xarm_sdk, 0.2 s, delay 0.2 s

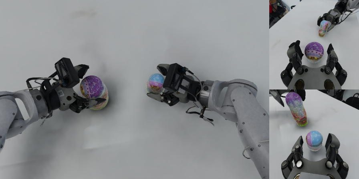R 527 -65 80, 41 85 -34, 90 -44 0, 79. L 518 99 132, 34 -87 -35, -93 -37 1, 87. Camera 240 20 1005, 28 -3 -96, -10 -99 0
right.set_servo_cartesian([527.1, -65.1, 79.8, -179.5, -70.2, 63.6])
right.set_gripper_position(558)
left.set_servo_cartesian([517.9, 99.0, 132.1, 178.3, -69.2, -66.7])
left.set_gripper_position(614)

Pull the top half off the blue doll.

right.set_servo_cartesian([526.1, -67.1, 57.3, -169.8, -72.5, 53.7])
right.set_gripper_position(560)
left.set_servo_cartesian([502.4, 23.2, 173.7, 179.3, -62.3, -61.6])
left.set_gripper_position(619)
